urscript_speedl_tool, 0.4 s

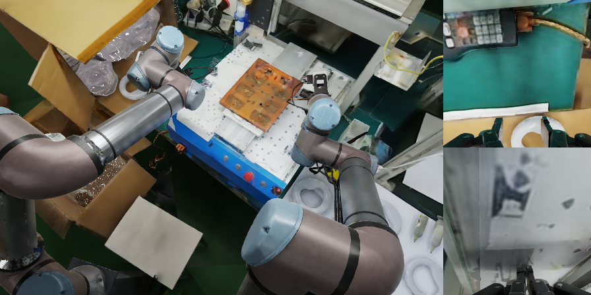R 342 817 564, 25 69 68, -89 -11 45, 5. L -229 860 664, -28 93 24, -66 -1 -75, 49. Camera 994, 0 91 41, 100 0 0

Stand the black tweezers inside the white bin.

speedl(in_tool([-0.020, -0.025, -0.130, 0.02, 0.15, -0.27]), a=5) # right
rq_move(254) # right
speedl(in_tool([0.000, 0.000, 0.000, 0.00, 0.00, 0.00]), a=5) # left
rq_move(113) # left
